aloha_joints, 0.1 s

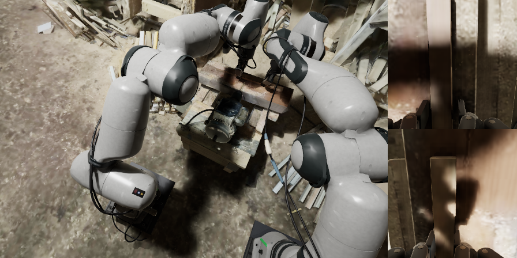R joints 25 48 -7 -70 17 111 106, 665 -12 248, -16 14 -98, -98 5 17, 24. L joints 1 49 -21 -74 8 111 -105, 670 109 233, -19 -9 -98, 98 -7 -19, 38. Camera 46 79 1093, 30 13 -95, 41 -91 0
[0.015, 0.847, -0.368, -1.297, 0.139, 1.937, -1.839, 0.42, 0.434, 0.844, -0.118, -1.218, 0.300, 1.933, 1.850, 0.27]

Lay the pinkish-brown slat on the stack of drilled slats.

[0.016, 0.846, -0.369, -1.288, 0.136, 1.918, -1.837, 0.00, 0.440, 0.857, -0.115, -1.199, 0.306, 1.916, 1.878, 0.01]
